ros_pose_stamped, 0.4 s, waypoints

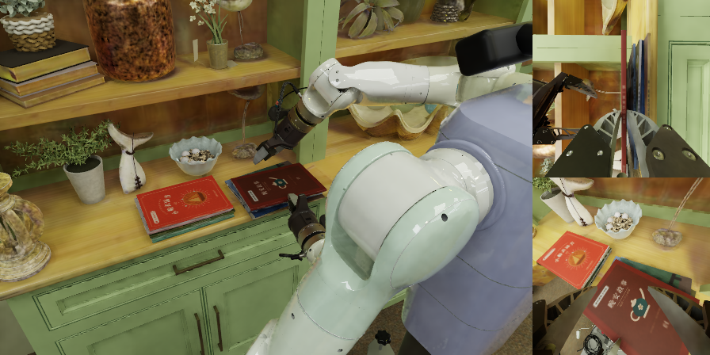R 588 30 129, 49 36 -80, 42 -90 -15, 78. L 492 10 39, 98 -22 -1, -1 0 -100, 7. Camera -216 481 677, 72 -41 -56, -49 -87 0
right_pose: {position: {x: 0.5878, y: 0.0300, z: 0.1290}, orientation: {x: -0.930, y: -0.181, z: -0.288, w: 0.137}}
right_gripper: {position: 0.0780}
left_pose: {position: {x: 0.4918, y: 0.0101, z: 0.0389}, orientation: {x: -0.445, y: 0.554, z: -0.551, w: 0.437}}
left_gripper: {position: 0.0069}

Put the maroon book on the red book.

right_pose: {position: {x: 0.5886, y: 0.0301, z: 0.1303}, orientation: {x: -0.930, y: -0.181, z: -0.289, w: 0.138}}
left_pose: {position: {x: 0.4966, y: 0.0400, z: 0.0661}, orientation: {x: -0.442, y: 0.552, z: -0.554, w: 0.439}}
left_gripper: {position: 0.0000}
